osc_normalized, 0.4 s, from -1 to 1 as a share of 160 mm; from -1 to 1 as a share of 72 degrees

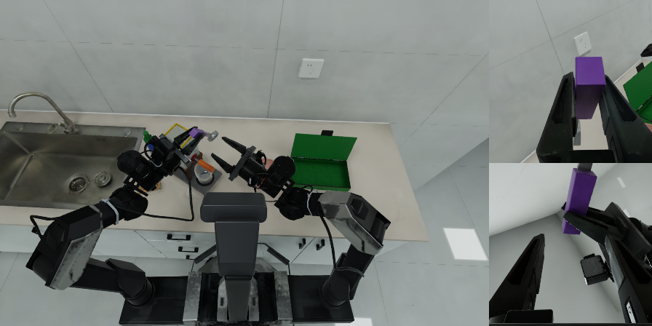R 300 47 415, 53 82 23, -51 52 -68, 47. L 331 113 439, 69 -70 20, -64 -71 -30, 18. Camera -95 -14 981, 52 -1 -85, 0 -100 1

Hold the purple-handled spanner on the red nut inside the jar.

[-0.007, -0.070, 0.008, -0.073, -0.064, -0.016, 0.09, 0.208, 0.172, 0.007, 0.051, 0.102, 0.039, 1.00]
